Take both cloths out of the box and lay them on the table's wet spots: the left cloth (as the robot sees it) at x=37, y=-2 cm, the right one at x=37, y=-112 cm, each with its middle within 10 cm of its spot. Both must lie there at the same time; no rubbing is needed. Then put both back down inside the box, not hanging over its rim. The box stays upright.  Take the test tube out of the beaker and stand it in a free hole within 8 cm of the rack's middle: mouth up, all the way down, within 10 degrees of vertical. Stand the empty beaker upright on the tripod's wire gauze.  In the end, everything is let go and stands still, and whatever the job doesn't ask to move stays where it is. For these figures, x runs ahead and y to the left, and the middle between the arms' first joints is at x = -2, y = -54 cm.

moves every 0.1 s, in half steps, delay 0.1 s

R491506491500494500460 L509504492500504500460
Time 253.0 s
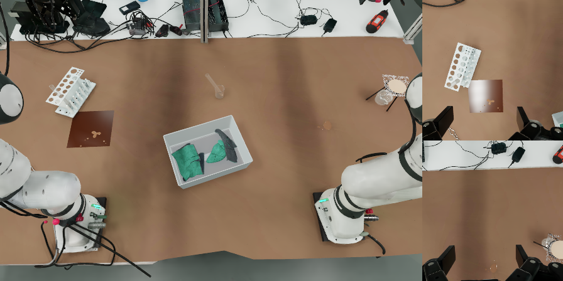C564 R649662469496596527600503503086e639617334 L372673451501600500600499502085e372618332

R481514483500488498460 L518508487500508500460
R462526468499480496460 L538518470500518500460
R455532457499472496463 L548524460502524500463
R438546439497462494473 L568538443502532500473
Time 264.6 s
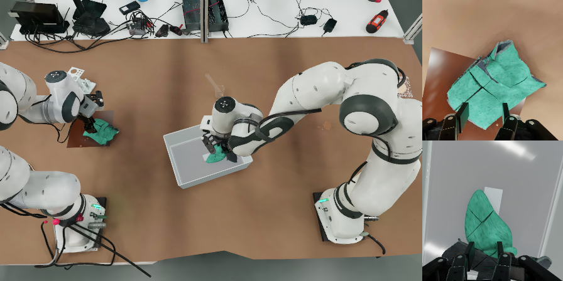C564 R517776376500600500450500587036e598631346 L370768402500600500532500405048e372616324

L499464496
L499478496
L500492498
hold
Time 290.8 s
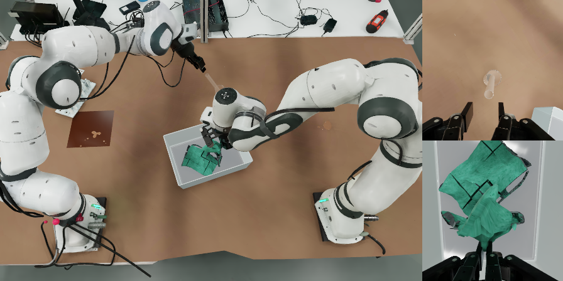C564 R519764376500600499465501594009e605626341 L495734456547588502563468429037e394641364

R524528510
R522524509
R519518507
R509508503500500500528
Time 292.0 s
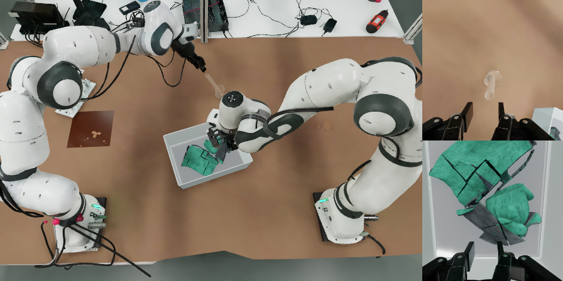C564 R523770377500600499465501594036e605627343 L495734457547588502563468429037e395642364

hold
hold
hold
hold
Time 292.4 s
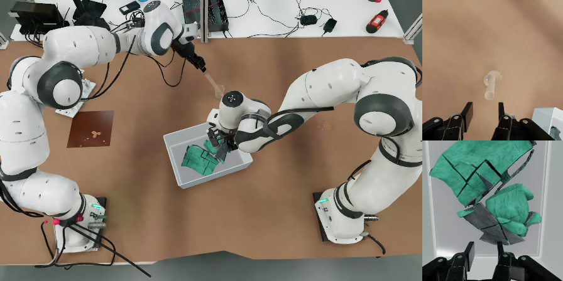C564 R523770377500600500465501594036e605626343 L495734457547588502563468429037e395642364

hold
R500490500 L504510499
R500478500 L510520498
R500444500 L522540500502498500500
R500422498 L529550501504498499500
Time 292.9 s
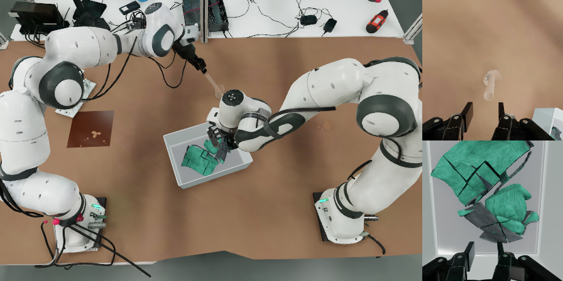C564 R523765378500600500465500594036e608624339 L497738456547589502563468429037e396644365

R511394508 L529550501
R521386519 L523542504
R531402531 L519536507
R531424531 L521538505
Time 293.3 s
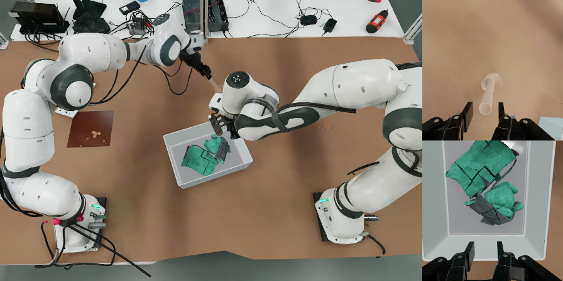C564 R527742382501600500465500594036e615619330 L502748456546588503563469429037e400649368

R522458523 L519532503
R513472516 L515524504
R503490504 L505508503502500500464
L502502502502500500464
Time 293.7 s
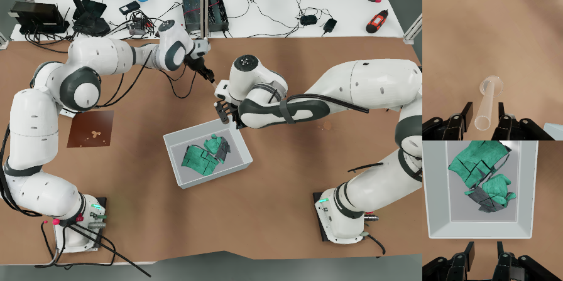C564 R531736385501600500465500594036e619617326 L505753457547588503563469429034e402653370

L500498500500498500467
L498498500500500500477
L498498500500500500482
L498498500500500500482
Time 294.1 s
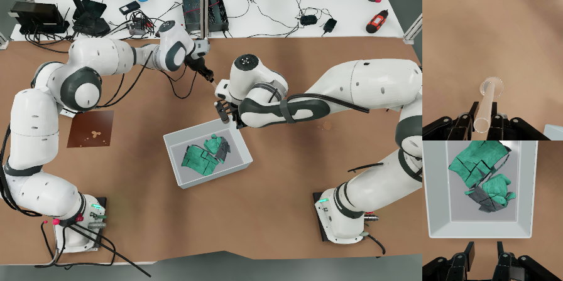C564 R531736386501600500465501594036e619617325 L505753457547588503563469429019e402653370

L500498498500500500482
hold
hold
R497500509500504500540 L494490499
R497502517500510502540 L490480500
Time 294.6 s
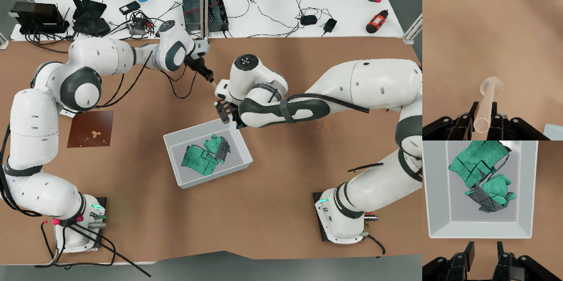C564 R530736386500600499466501594039e619617326 L505753457546588503563470429019e401652369

R494504541501522504539 L484456499
R493504558503530506529 L481442497
R491504572503534506520 L481420497
R489506573503538506511 L481410497
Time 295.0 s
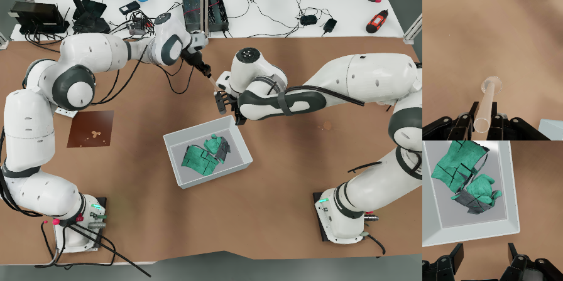C564 R529736397496600501486499599076e617618331 L501741457546589504563470429019e398646366

R490506575503540506500 L455406497498498502490
R490506577503540506500 L427410498497494507490
R490504577503538506500 L394430497497492509490
R488504577501538508500 L384446496498490511490
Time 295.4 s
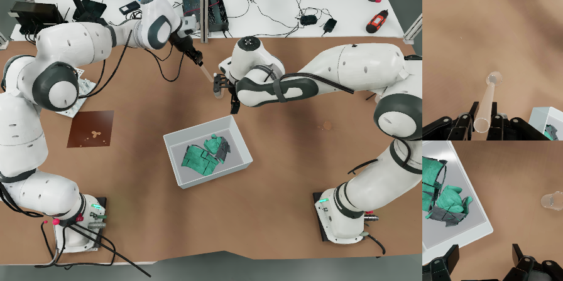C564 R527738412492600504516497599077e614622340 L487722457543590504567472432019e392636358

R490504577501540508500 L378468497498490511490
R490504577503540506500 L376472500497492509490
R488506575503538506500 L376480498497492509490
R486508575503538506500 L374486498497490509490
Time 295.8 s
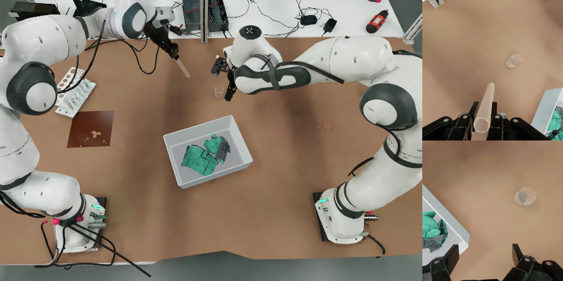C564 R525739428489599508544498590077e611626348 L460715458535593506574476438019e384627349

R488516575503538506500 L376490498498492511490
R488520575503536506500 L374492498497492509490
R484532565503532506500 L372492500497492509490
R486542563503528504500 L374492500498492511490
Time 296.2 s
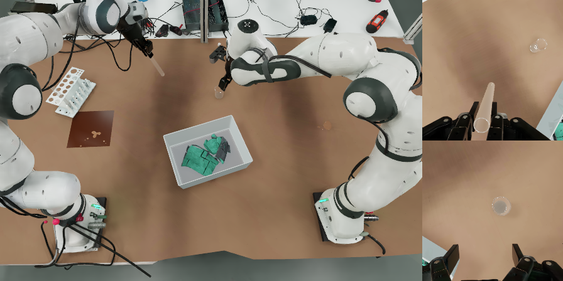C564 R523744443487598513567499575077e607633356 L433714458528596506580480444019e379622342

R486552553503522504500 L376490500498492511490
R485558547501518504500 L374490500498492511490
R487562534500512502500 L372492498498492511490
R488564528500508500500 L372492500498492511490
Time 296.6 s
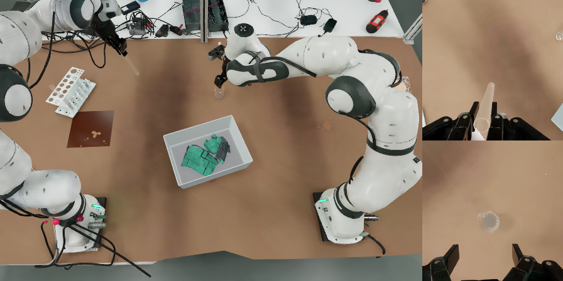C564 R521756452487598515576501565077e602641363 L405712458520598506585485450019e375620338

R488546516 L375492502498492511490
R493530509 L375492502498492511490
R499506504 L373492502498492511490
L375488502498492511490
